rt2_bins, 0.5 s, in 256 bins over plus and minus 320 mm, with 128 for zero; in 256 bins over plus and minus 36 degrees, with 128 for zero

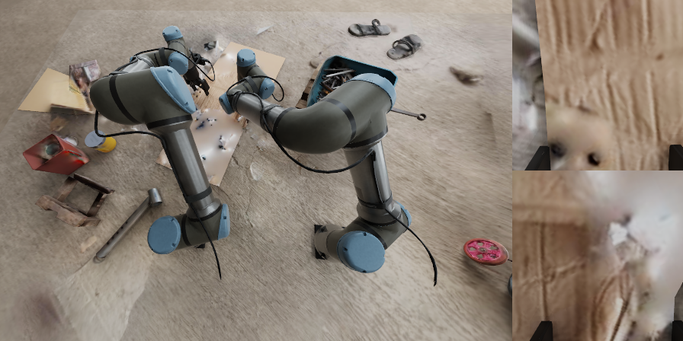R 669 129 6, 2 9 -100, -26 -96 -9, 88. L 776 406 6, -4 -8 -100, -39 -92 9, 88. Camera 70 -1 764, 30 5 -95, 8 -100 -3

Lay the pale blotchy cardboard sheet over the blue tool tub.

0 128 128 136 128 128 128 0 128 128 136 128 128 128 0
